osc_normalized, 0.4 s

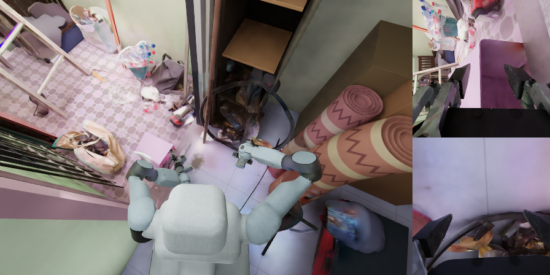R 441 -262 177, 14 -6 -99, 42 91 1, 101. L 505 267 110, 82 43 -38, -28 -27 -92, 50. Camera 16 -29 1499, 41 2 -91, 4 -100 -1

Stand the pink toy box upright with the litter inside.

[0.000, 0.000, 0.000, 0.000, 0.000, 0.000, -0.99, 0.010, 0.078, 0.004, 0.064, -0.025, 0.024, 0.01]
